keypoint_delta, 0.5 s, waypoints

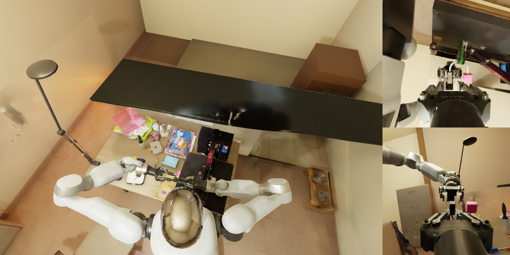R -79 1176 391, -98 -11 15, 13 16 98, 14. L -93 1154 397, 94 28 -19, 15 17 97, 30. Camera 1455, 1 83 56, 100 -1 0

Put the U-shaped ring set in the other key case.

R500500500502502513498498487 L517506496500501504499499495
